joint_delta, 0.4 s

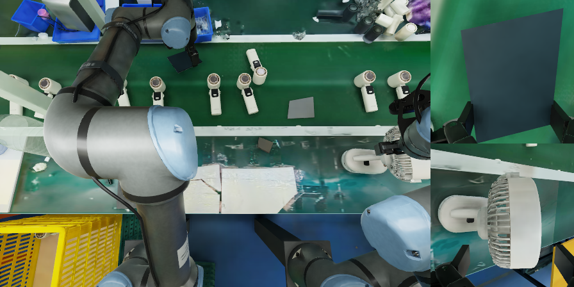R joints -73 -69 -125 -85 55 16, 363 -467 259, 5 -59 -80, 3 -80 60, 87. L joints -90 -142 -58 -71 90 -115, 800 145 44, -1 0 -100, 91 41 -1, 76. Camera 263 38 739, 23 1 -97, 0 -100 -1

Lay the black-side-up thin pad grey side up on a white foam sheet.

R520549504571664745501 L513536593226396751460
